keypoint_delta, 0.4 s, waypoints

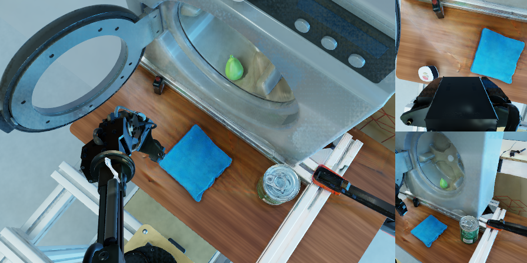R -100 650 157, 5 99 15, 89 2 -45, 50. Camera 770, 0 96 27, 100 0 0

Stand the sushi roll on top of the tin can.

R409568481515482551528467595
